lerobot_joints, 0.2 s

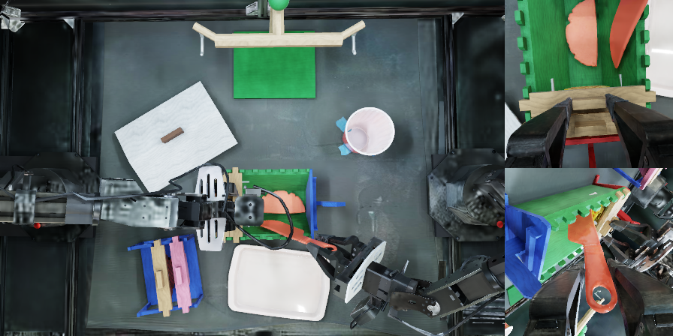R joints 40 -8 45 -77 52 -9, -90 -102 153, 34 78 -53, -37 62 69, 21. L joints -3 -1 26 2 38 -5, -18 54 111, 0 -43 -90, -100 0 0, 33. Camera 5 0 900, 7 2 -100, -1 -100 -2
{"right_j1.pos": 40.0, "right_j2.pos": -7.5, "right_j3.pos": 45.5, "right_j4.pos": -77.3, "right_j5.pos": 51.7, "right_j6.pos": -9.2, "right_grip.pos": 33, "left_j1.pos": -3.1, "left_j2.pos": -0.6, "left_j3.pos": 25.7, "left_j4.pos": 1.9, "left_j5.pos": 37.6, "left_j6.pos": -5.2, "left_grip.pos": 53}

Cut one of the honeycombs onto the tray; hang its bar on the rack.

{"right_j1.pos": 39.0, "right_j2.pos": -6.6, "right_j3.pos": 45.5, "right_j4.pos": -78.4, "right_j5.pos": 50.8, "right_j6.pos": -8.1, "right_grip.pos": 0, "left_j1.pos": -3.1, "left_j2.pos": -0.6, "left_j3.pos": 25.7, "left_j4.pos": 1.9, "left_j5.pos": 37.6, "left_j6.pos": -5.2, "left_grip.pos": 0}
